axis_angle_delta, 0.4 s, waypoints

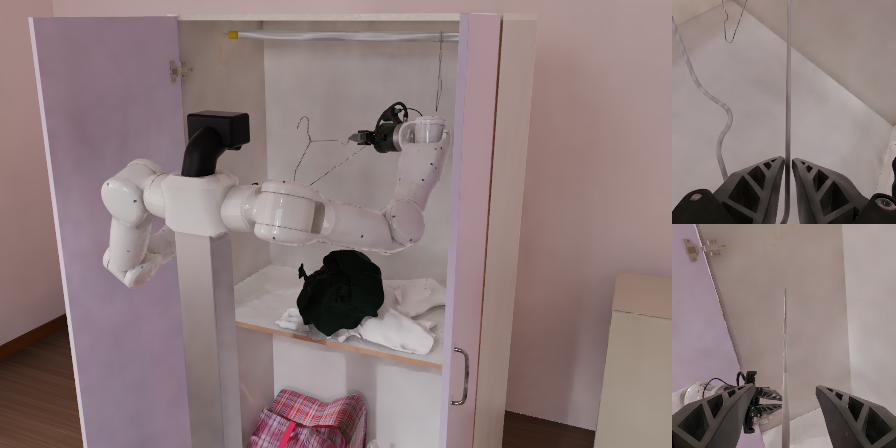R 567 -89 620, 28 95 -13, 94 -30 -19, 41. L 598 160 412, 75 -65 11, -32 -51 -80, 6. Camera -1102 -877 944, 85 44 -29, 46 -89 0

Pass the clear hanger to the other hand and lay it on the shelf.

right position: 0.0 0.0 0.0; gripper: 4.3
left position: 0.9 3.2 -0.5; rotation: -0.84 0.54 0.04 0.2; gripper: 0.0
